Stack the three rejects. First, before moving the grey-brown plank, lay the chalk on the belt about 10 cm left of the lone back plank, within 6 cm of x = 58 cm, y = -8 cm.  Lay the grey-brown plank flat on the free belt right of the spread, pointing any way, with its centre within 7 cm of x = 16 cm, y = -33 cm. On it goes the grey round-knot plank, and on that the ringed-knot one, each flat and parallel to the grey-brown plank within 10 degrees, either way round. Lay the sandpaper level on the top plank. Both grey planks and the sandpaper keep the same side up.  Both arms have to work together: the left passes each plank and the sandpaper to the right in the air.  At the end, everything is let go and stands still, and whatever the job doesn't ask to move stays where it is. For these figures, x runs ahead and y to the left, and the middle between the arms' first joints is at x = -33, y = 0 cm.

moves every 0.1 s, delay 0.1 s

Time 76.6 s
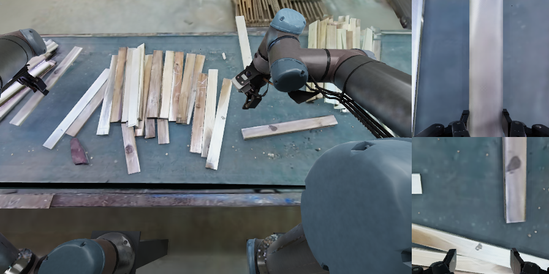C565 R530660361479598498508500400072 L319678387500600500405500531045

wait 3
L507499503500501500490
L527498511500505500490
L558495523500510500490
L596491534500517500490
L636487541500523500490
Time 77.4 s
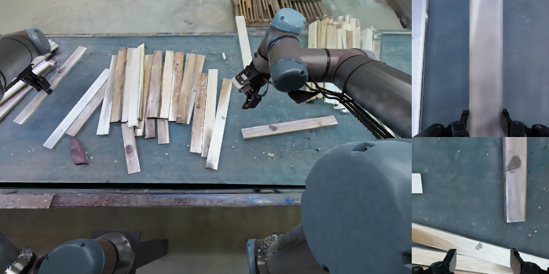C565 R530659361479598498508500400072 L324678389500600500406500534045

L616489533500520500490
L643487531500524500490
L608490521500518500490
L640488517501524500490
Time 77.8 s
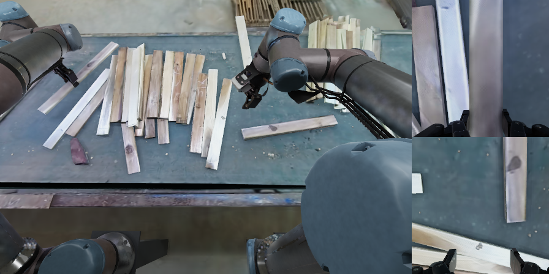C565 R530659361479598498508500400072 L354676398500600499414501550045

L608491511501518500490
L644489504501525500490
L612491500501519500490
L647489490500526500490
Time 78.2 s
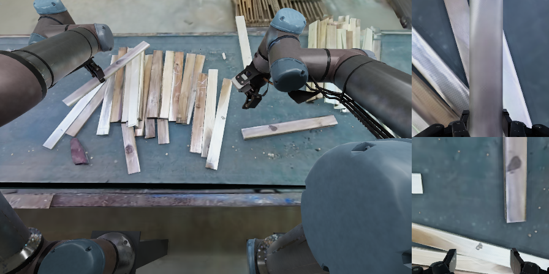C565 R530659361479598498508500400072 L384674401500600500424500565045

L614491489500520500490
L646489476500526500490
L612492478500520500490
L639491463501526500490
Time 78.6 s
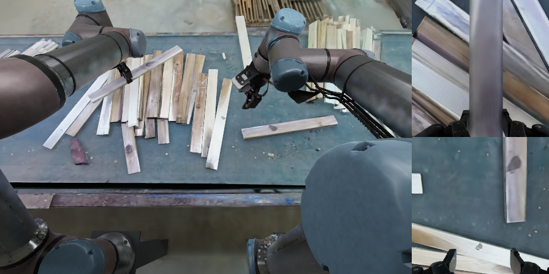C565 R530660361479598498508500400072 L415671399500600499437501578045

L605493468501520500490
L628492452501525500490
L596493461501519500490
L613493445500524500490
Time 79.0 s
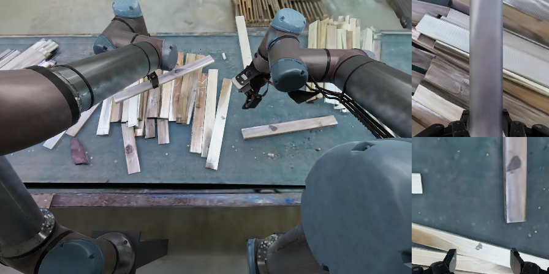C565 R530660361479598498508500400072 L445670390500600500453500588045

L620493432500527500490
L597494443500522500490
L597494435500523499490
L588495434500522499490
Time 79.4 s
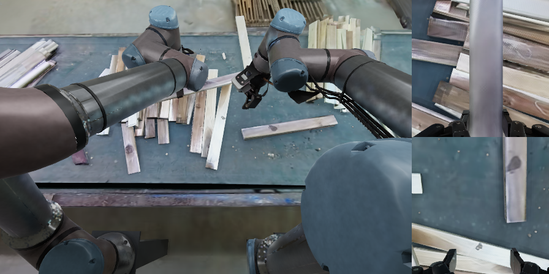C565 R530660361479598498508500400072 L471669377500600500471500596045

L578495436500520499490
L561496447500516499490
L541497463500511500490
L524498478501506500490
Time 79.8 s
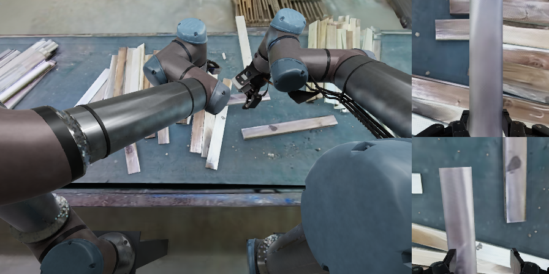C565 R530660361479598498508500400072 L490668362501600499487501599045

L513498489501503500490
L506499495
L503499498
hold
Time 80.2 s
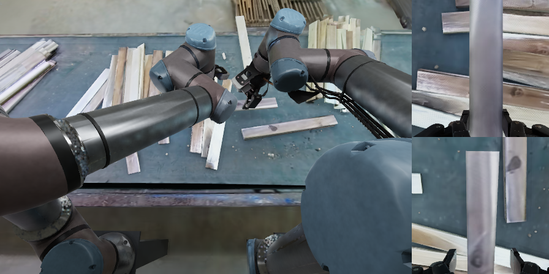C565 R530660361479598498508500400072 L494668358500600500491500600045

hold
hold
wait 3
R501505501500500500488
R501510501500500500488
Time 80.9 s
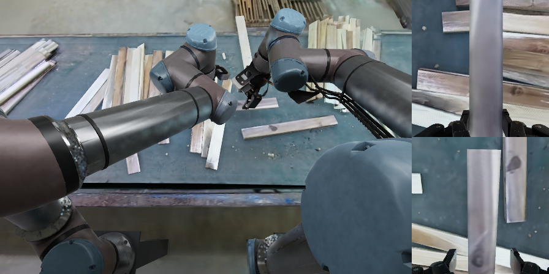C565 R530660361479598498508500400072 L494667358501600500491500600045

R502515501500501500488
R502518501
R502517501
R502517501
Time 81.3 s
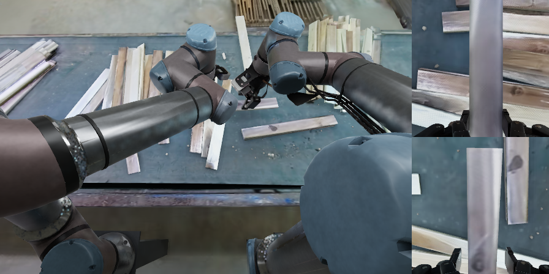C565 R531662361479598498508500400060 L494667358501600500491500600045

R501516501
R501514500
R501512500
R500509500
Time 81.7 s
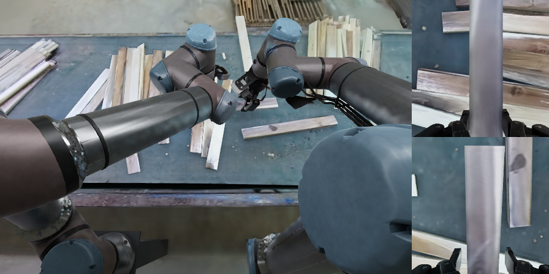C565 R531666362479598498508500400060 L494667358501600500491500600045

R500506500
R500504500500500500460
R500502500500500500460
R500501500500500500460
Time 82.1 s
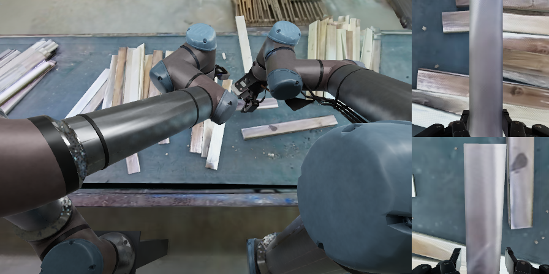C565 R531668362479598498508500400060 L494667358501600500491500600045

hold
R500500500500500500460
R500500500500500500460
R500500500500500500460
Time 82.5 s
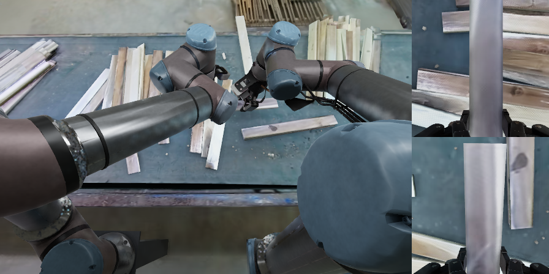C565 R531668362479598498508500400045 L494667358501600500491500600045

hold
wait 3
L500500500500500500514
L500500500500500500511
L500500500500500500511
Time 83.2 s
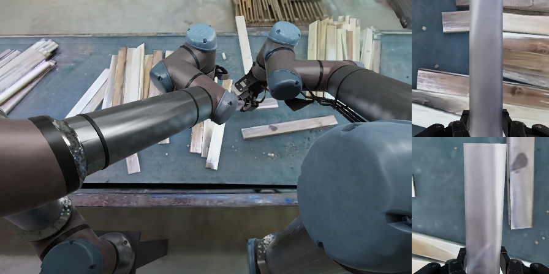C565 R531668362479598498508500400045 L494667358501600500491500600045

L500500500500500500511
L500500500500500500508
hold
hold
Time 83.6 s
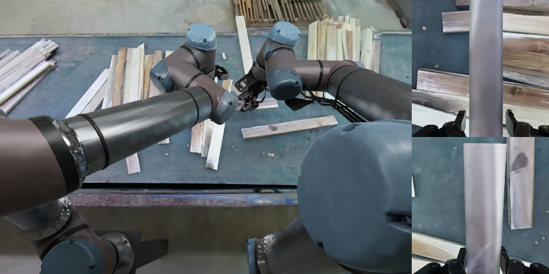C565 R531668362479598498508500400045 L494667358501600500491500600056

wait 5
L500497500
L500494500
L500492500
L500491500
L500490500
L500490500
L500491500
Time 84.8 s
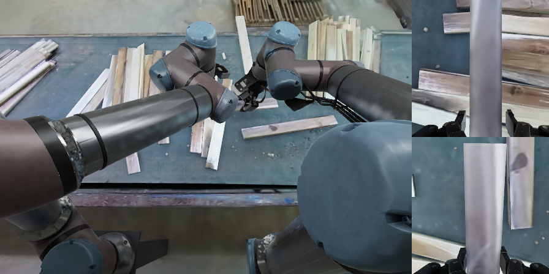C565 R531668362479598498508500400045 L494666358500600500491500600056

L500491500
L500492500
L500492500
L500493500
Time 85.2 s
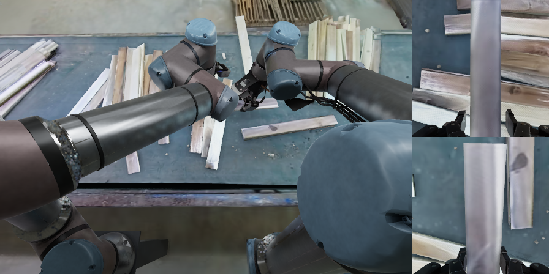C565 R531668362479598498508500400045 L494664358500600500491500600056

L500494500
L500495500
L500495500
L500495500
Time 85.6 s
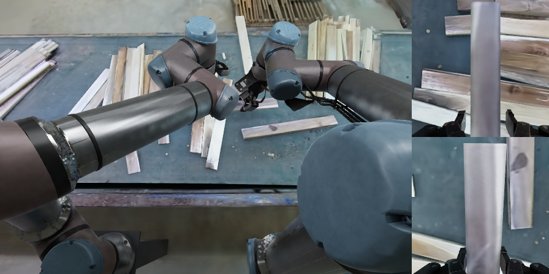C565 R531668362479598498508500400045 L494663358500600500491500600056

L500495500
L500495500
L500494500
L500494500
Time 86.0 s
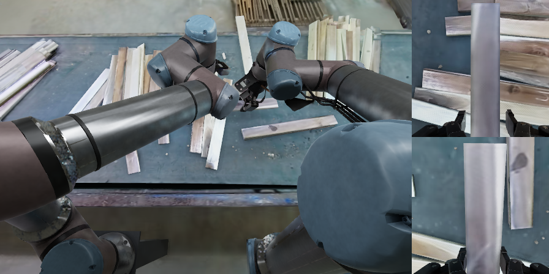C565 R531668362479598498508500400045 L494662358500600500491500600056

L500494500
L500494500
L500495500
L500496500
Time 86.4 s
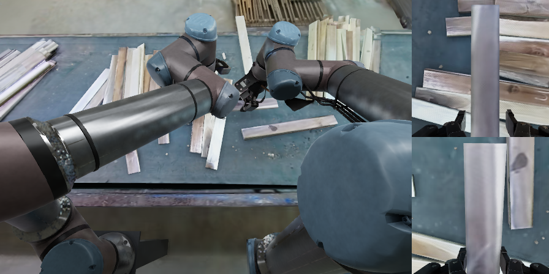C565 R531668362479598498508500400045 L494661358500600500491500600056

L500497500
hold
hold
hold
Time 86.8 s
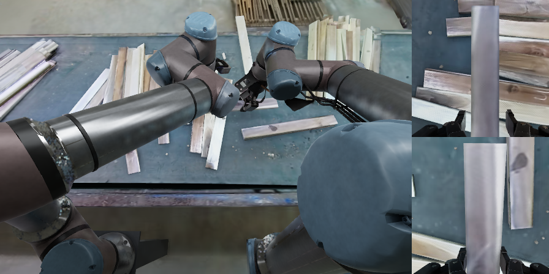C565 R531668362479598498508500400045 L494660358500600500491500600056

R509502502
R532505505500499499490
R567511508500498499490
R604518508500496499490
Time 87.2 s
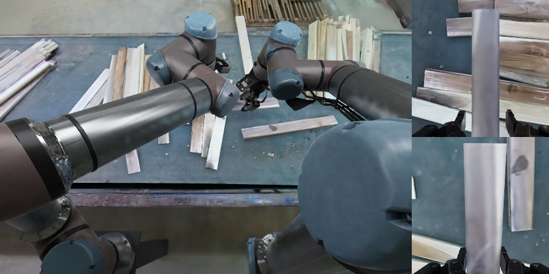C565 R533668362479598498508500400045 L494660358501600500491500600056

R637524502500495499490
R615520499500496499490
R628522490500495500490
R632522480500495500490
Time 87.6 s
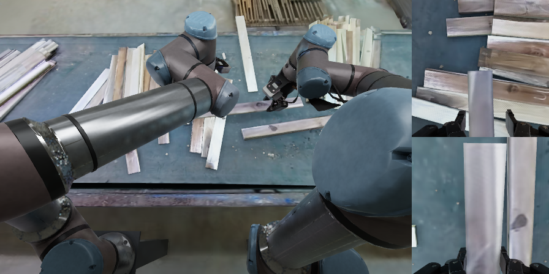C565 R560673364480598498511500401045 L494660358501600500491500600056

R605518481500496500490
R606518474499496501490
R595517471499496501490
R579514473499497501490
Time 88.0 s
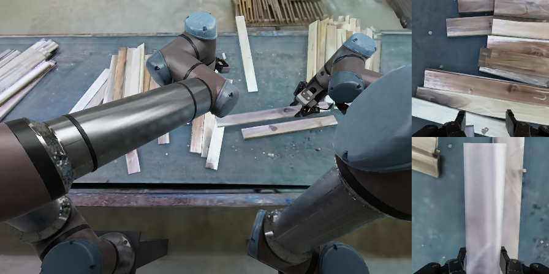C565 R588677360480598497515500401045 L494660358501600500491500600056

R555511479
R534507486
R517504491
R508503495
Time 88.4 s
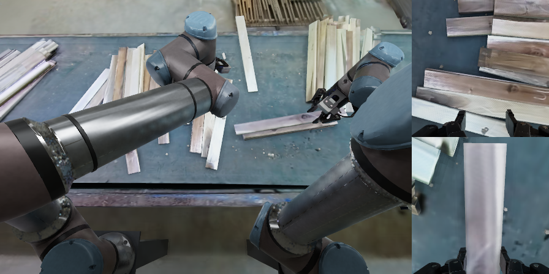C565 R603679355480598496517500401045 L494660358501600500491500600056

R503502497
R501501498
hold
hold
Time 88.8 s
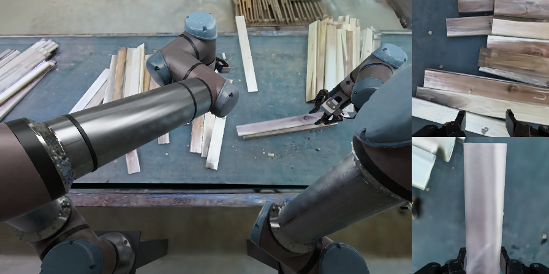C565 R605680354480598496517500401045 L494660358501600500491500600056

hold
L497501500500499500500
L489501502500495500500
L476502504500489500500
L460503506500481500500
L443503508500472500500
L427504508500464500500
L412505506500456500500
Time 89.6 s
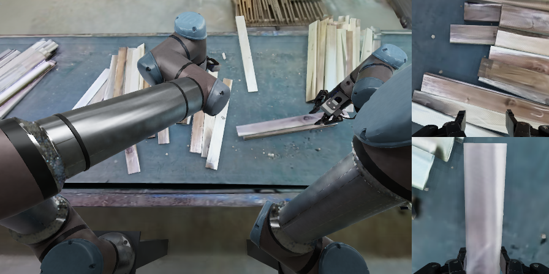C565 R605680354480598496517500401045 L486661360500600500478500597056

L399507502500449499500
L388508497500444499500
L380509490500439499500
L375511482500435500500
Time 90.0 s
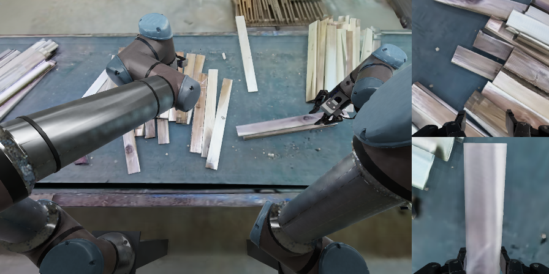C565 R605680354480598496517499401045 L463663361500600500441500581056

L372512474500431500500
L402509477500447500500
L402510470500445500500
L403511463500444500500
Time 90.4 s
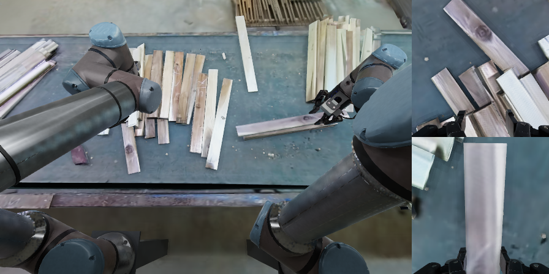C565 R605680354480598496517499401045 L434665356500600500408500540056

L397513454500438500500
L395515445500434500500
L398516438500433500500
L405516434500434500500
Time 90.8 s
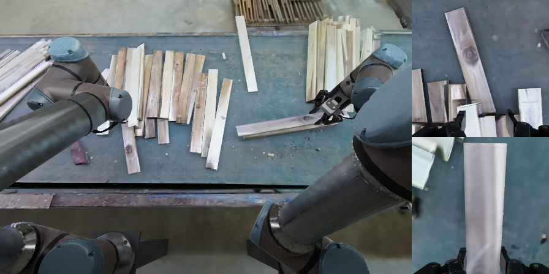C565 R605680354480598496517499401045 L410668346500600500400500492056

L414515432500436500500
L424515432500440500500
L435514435500445500500
L446513441500452500500
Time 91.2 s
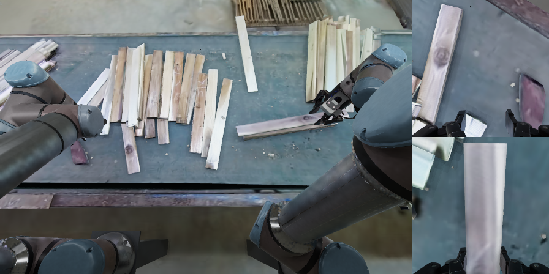C565 R605680354480598496517500401045 L389672330500600500418500442056

L456511448500459500500
L467509458500467500500
L477506469500476500500
L486504480500485500500
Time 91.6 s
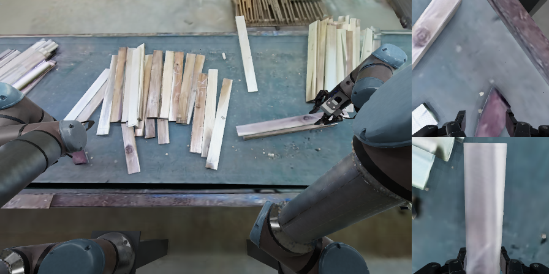C565 R605680354480598496517500401045 L377675317500600500444500417056

L492502488500491500500
L496500494500496500500
L498500497
hold
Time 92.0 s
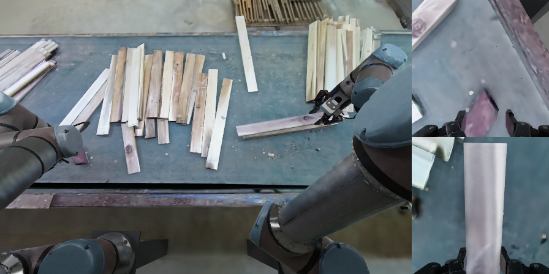C565 R605680354480598496517500401045 L375676314500600500452500412056

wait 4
R500503500 L503504499
R500505500500500501490 L505509499
R500508500 L508514498
R500512499 L510518498500502500500
R499511499 L510516498
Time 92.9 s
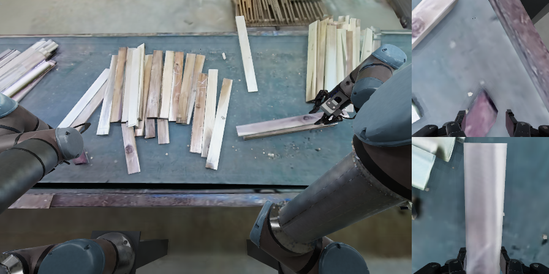C565 R605681354480598496517500401045 L375678313500600500453500412056

R499511499 L510518498
R499511499500500501490 L510519498
R499509499 L508517498
R500508499 L506518499
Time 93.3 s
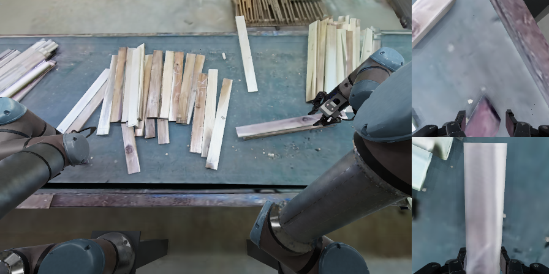C565 R605683354479598496517500401045 L378682312500600500452500412056

R500507499 L504520499
R500506499 L503517500
R499506499 L502516500
R499506499 L502515500
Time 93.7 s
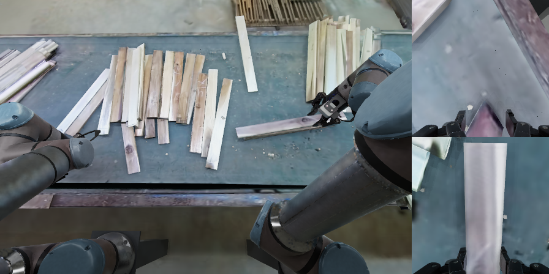C565 R605684354479598496517500401045 L379686312500600500452500412056

R499506499 L501513500
R499506499 L501512500
R499505499 L501509501
R499504499 L501506501
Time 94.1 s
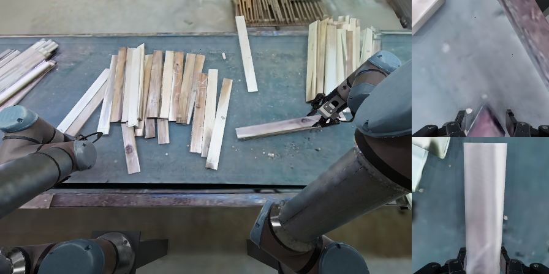C565 R605685354479598497517500401045 L379689312500600500452500412056

R499503499499500501527 L501504501500501500460
R499502499499500501527 L501502501500501500460
R500502499500500501527 L501501500500501500460
R500501499500500500527
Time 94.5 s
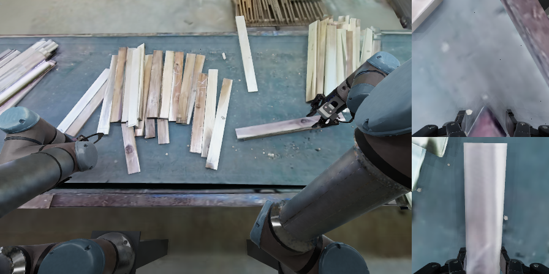C565 R605686354478598496517500401047 L379690312500600500451500413049

R501500500500500500522 L500501500500500500460
R501500500500500500505 L500500500500500500463
L500500500500500500463
L500500500500500500463
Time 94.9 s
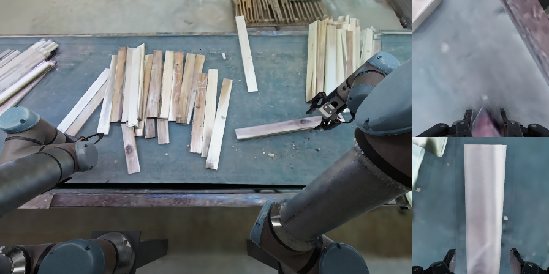C565 R605686354478597496517500401072 L379690312500600500451500413038

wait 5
R500495500 L500494500
R500490500 L500489500
R500485500 L500483500
R500480500 L500478501
R500482500 L500480501
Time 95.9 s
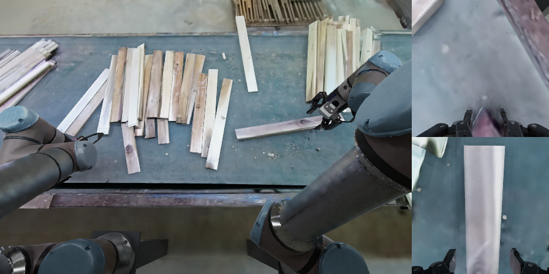C565 R605685354478597496517500401072 L379689312500600500451500413038

R500483500 L500478501
R500484500 L500478501
R500487501 L499480501
R500490501 L499484501
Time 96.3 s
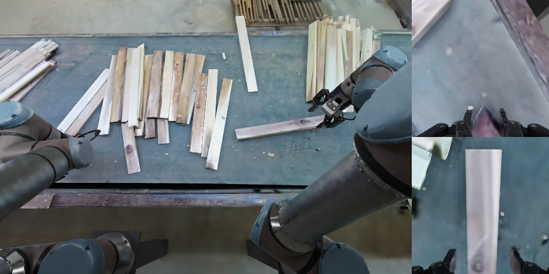C565 R605681354478597496517500401072 L379684312500600500451500413038

R500493501 L499488500
R500496500 L499491500
R500497500 L499493500
L499493500
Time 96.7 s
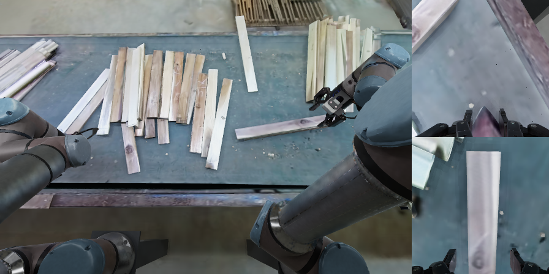C565 R605679354478597496517500401072 L379681312500600500451500413038

L499494500
L499494501
L499494501
L499494501
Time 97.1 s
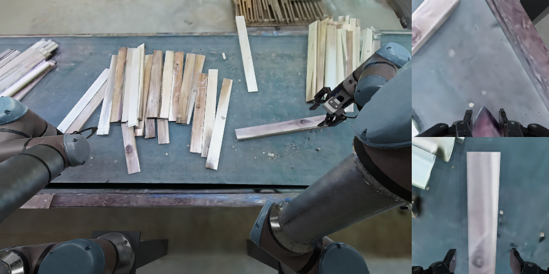C565 R605679354478597496517500401072 L379680312500600500451500413038

L500494500
L500495500
L500496500
L499497500
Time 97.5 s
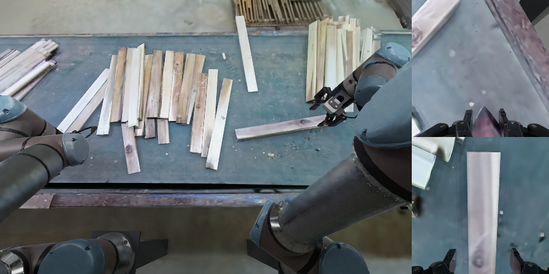C565 R605679354478597496517500401072 L379679312500600500451500413038

L499497501
L499498501
hold
hold
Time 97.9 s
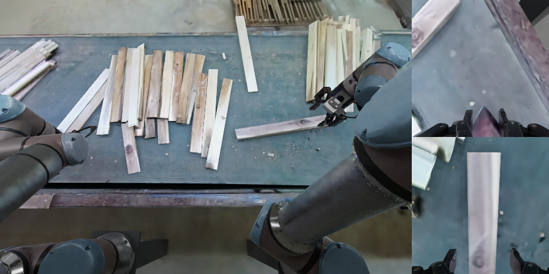C565 R605679354478598496517500401072 L379678312500600500451500413038

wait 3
R484497506500500502500
R442488520501500506500
R383475534501500513500
R391476532501500512500
R347464532500500517500
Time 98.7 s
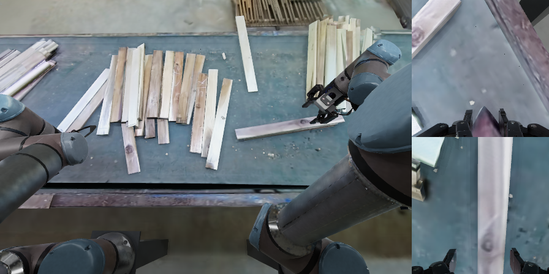C565 R593677358474596496517501401072 L379678312500600500451500413037

R380470521500500513500
R349461514497500517500
R384469507497500513500
R370464499495500514500
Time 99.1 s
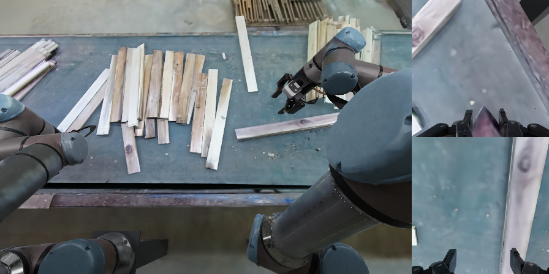C565 R561670364462592496517502401072 L379678312500600500451500413037

R387468494495500512500
R415475493496500509500
R444482494498500506500
R469489497499500503500
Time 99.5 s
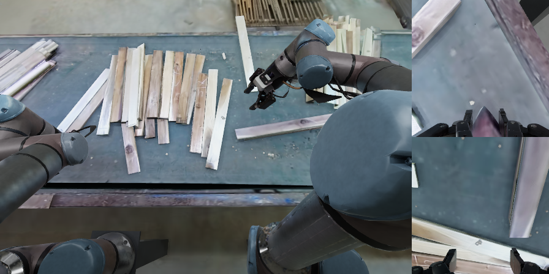C565 R534663363453588492517500401072 L379678312500600500451500413037

R485493499
R493495500
R496496501
R498497501
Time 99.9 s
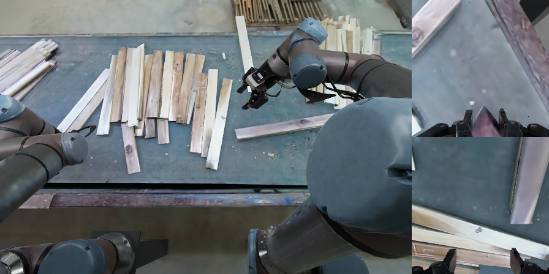C565 R529661362451587491516499401072 L379678312500600500451500413037

R499498501
hold
hold
hold
